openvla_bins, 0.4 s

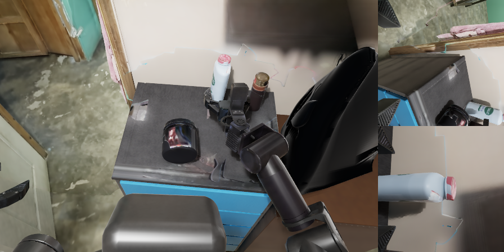R 123 -134 969, -7 -64 77, 100 1 9, 103. L -460 127 729, 39 -27 88, 88 38 -28, 103. Camera 867, 0 -57 -82

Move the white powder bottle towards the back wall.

125 91 155 128 128 128 255 128 128 128 128 128 128 255
